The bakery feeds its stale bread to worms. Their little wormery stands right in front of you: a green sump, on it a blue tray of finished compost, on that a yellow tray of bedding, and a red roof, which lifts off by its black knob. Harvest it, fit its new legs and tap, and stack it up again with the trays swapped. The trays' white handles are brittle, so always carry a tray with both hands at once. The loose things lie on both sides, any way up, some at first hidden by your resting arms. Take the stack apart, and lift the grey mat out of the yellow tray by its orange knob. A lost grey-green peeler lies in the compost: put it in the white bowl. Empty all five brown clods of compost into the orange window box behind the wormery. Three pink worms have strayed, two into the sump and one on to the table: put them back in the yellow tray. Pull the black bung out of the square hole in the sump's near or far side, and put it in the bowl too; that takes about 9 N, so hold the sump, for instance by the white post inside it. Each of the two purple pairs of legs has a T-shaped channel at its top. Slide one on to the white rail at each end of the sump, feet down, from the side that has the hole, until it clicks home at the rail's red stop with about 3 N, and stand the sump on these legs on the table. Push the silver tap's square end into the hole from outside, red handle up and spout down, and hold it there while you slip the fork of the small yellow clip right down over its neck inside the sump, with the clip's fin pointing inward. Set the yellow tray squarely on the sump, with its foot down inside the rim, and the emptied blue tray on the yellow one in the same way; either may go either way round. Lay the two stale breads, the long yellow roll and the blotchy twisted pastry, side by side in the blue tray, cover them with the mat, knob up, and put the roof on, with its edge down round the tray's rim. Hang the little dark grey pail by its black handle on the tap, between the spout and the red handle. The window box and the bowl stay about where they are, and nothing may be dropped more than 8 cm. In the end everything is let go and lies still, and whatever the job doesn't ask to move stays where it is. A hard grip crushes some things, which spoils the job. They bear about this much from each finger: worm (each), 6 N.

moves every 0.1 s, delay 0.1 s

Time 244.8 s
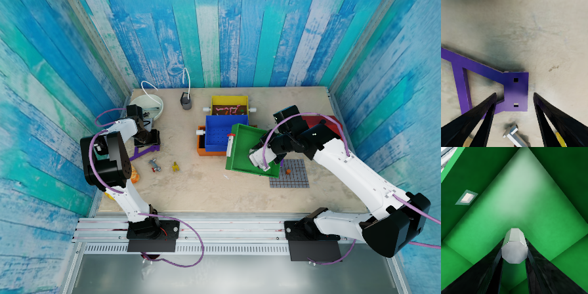C561 R534663336445580524448445565026 L422708373504596527599493511058

L501510501
L501510501
L501507500
L501505499
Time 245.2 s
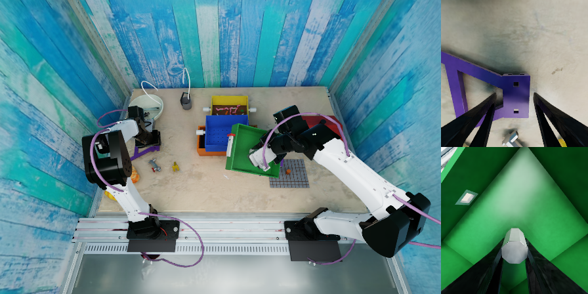C561 R534663336445580524448445565026 L422710374503596528599493511058

L501504498
L501504498
L501504498
L501503498
